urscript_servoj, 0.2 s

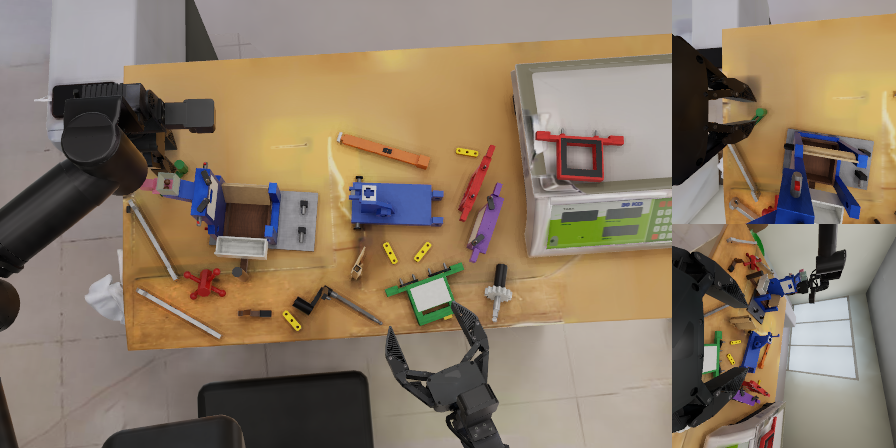R joints 81 -10 -55 -159 -50 6 26, 265 -318 167, 91 29 -29, 30 -95 -1, 103. L joints -94 19 -92 -70 4 51 -84, 576 107 70, 0 -1 -100, -100 1 0, 36. Camera 206 -187 1113, 21 -1 -98, -6 -100 0
servoj([1.4186, -0.1698, -0.9650, -2.7677, -0.8781, 0.0985, 0.4616]) # right
rq_move(0) # right
servoj([-1.6334, 0.3304, -1.5999, -1.2249, 0.0635, 0.8844, -1.4710]) # left
rq_move(165) # left

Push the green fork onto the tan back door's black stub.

servoj([-1.6235, 0.3250, -1.6069, -1.2235, 0.0585, 0.8788, -1.4637]) # left
rq_move(167) # left
